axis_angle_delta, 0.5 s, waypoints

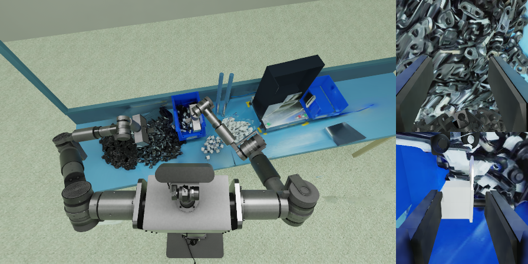R 569 -6 122, 34 6 -94, 92 16 34, 27. L 430 251 206, 20 -17 -96, -97 -18 -17, 35. Camera -121 -38 1332, 45 1 -89, 0 -100 -1

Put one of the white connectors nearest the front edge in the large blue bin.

right position: 4.9 1.2 -5.2; rotation: 0.07 0.98 -0.18 0.4; gripper: 0.0
left position: 0.1 0.2 0.1; rotation: 0.03 -0.87 0.49 0.4; gripper: 3.6
